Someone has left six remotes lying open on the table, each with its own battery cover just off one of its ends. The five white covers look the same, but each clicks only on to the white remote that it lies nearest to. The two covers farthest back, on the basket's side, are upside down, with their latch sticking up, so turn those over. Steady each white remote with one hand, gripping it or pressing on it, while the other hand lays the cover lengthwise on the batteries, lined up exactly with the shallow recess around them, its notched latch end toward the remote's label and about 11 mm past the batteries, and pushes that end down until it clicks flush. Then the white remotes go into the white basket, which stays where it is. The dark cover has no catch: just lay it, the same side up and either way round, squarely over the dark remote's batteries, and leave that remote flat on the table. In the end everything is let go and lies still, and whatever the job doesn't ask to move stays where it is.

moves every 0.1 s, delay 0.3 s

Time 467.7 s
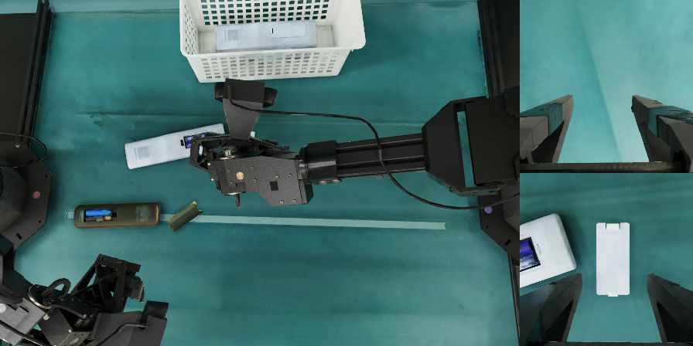C574 R493694316504588546599501488042 L455675246527596495472503404039

hold
R502504500499500499500
R502507500498500499500
R502506500
R503507502498500499500
R504509502497500498500
R504507503
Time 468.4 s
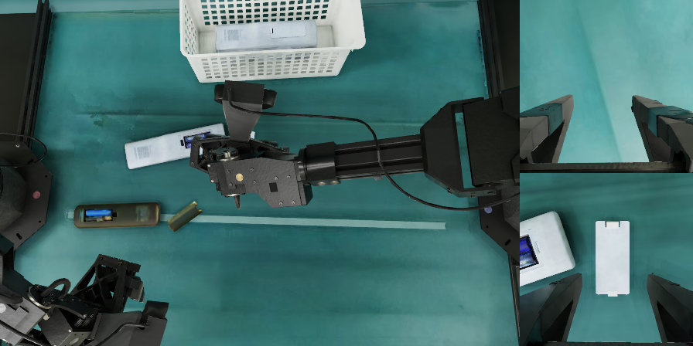C574 R493696316505589546599501488042 L455675246527596495472503404039

R504508504
R503509504
R502509506
R502510506
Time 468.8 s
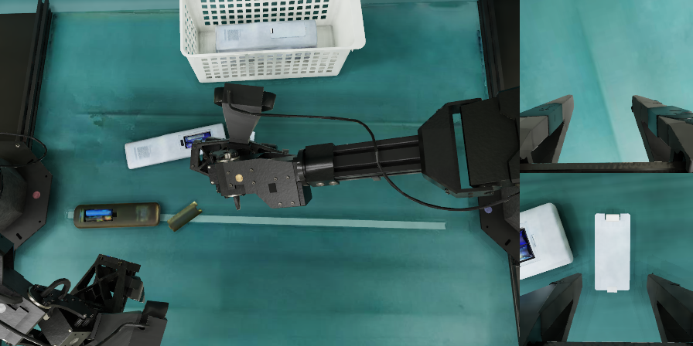C574 R493697315505590544599500489042 L455675246527596495472503404039

R503509505
R503507505
R504507505499502498500
R505508506
